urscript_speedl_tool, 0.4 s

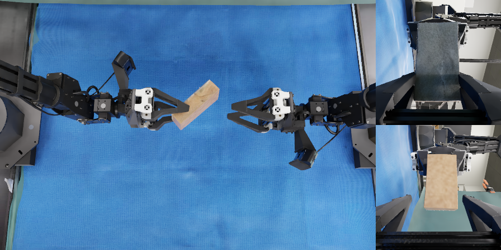R 97 665 172, -100 2 -1, -2 -100 0, 69. L -7 661 174, 100 1 -1, 1 -100 1, 46. Camera 811, 0 98 21, 100 0 0

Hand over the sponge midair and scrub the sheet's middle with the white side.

speedl(in_tool([0.001, 0.001, 0.000, 0.00, 0.00, 0.00]), a=5) # right
rq_move(0) # right
speedl(in_tool([0.001, 0.000, 0.000, 0.00, 0.00, -0.01]), a=5) # left
rq_move(126) # left
